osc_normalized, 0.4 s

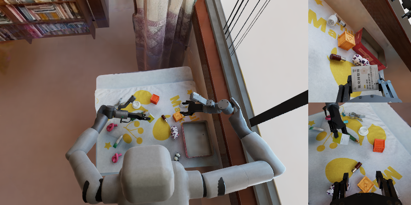R 418 -202 265, 25 75 -61, 95 -33 -1, 56. L 411 19 134, -8 -95 -29, -60 -19 78, 47. Camera 42 -12 1282, 38 -1 -92, -4 -100 0

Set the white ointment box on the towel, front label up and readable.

[0.017, -0.160, -0.188, -0.309, 0.102, 0.000, -0.57, -0.021, -0.012, -0.110, 0.186, -0.253, -0.147, -0.11]
